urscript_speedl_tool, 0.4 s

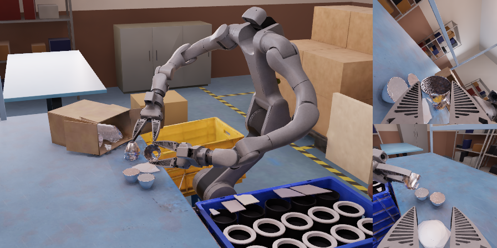R -186 715 1766, -19 55 -82, -97 1 23, 83. L -131 713 1608, -90 11 42, 13 -85 51, 71. Camera 857, 0 34 94, 100 0 0

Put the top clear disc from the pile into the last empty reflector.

speedl(in_tool([-0.052, 0.010, 0.049, -0.03, -0.45, 0.02]), a=5) # right
rq_move(76) # right
speedl(in_tool([-0.001, -0.063, -0.053, 0.15, -0.03, 0.66]), a=5) # left
rq_move(115) # left
